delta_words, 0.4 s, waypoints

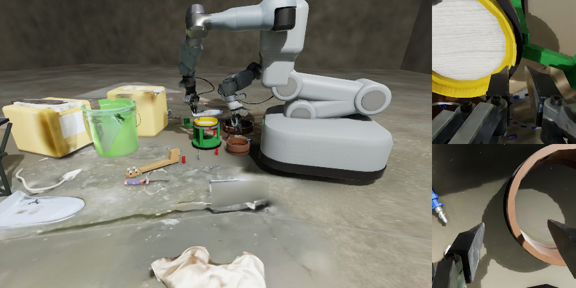R 151 500 1331, 24 96 -11, -41 0 -91, 61. L -138 386 1400, 10 97 24, -92 0 39, 15. Camera 603, 0 40 92, 100 0 0

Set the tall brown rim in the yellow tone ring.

R down 2 away 3 tipaway 0 close 3 L right 0 tipaway 0 open 2
